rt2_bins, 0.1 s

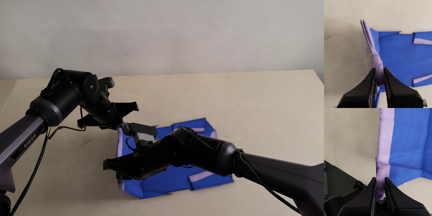R 210 120 162, 6 60 -80, 13 -79 -59, 12. L 353 143 178, 19 -18 -96, 16 -96 22, 12. Camera 9 28 704, 60 -3 -80, -5 -100 0

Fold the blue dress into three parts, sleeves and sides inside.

0 129 122 128 129 128 127 231 129 122 127 128 128 127 232
